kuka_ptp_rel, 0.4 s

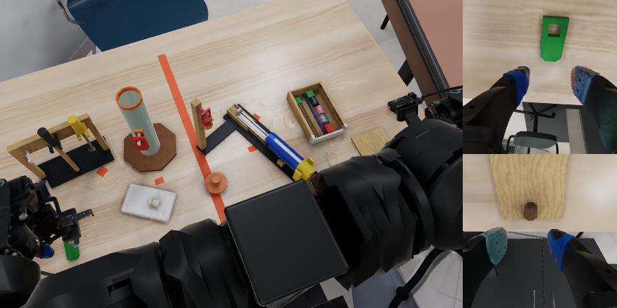R joints -35 68 1 85 67 4 -51, 121 -376 64, 1 0 -100, -2 -100 0, 38. L joints -16 -44 27 67 -50 4 80, 214 307 43, -17 2 -99, 2 -100 -3, 38. Camera -46 67 798, 39 -16 -91, -37 -93 0

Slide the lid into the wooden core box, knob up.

R: PTP_REL {A1 6.69, A2 -3.98, A3 -6.13, A4 -4.74, A5 -4.30, A6 1.80, A7 1.53}
R: GRIP(37.9)
L: GRIP(38.6)
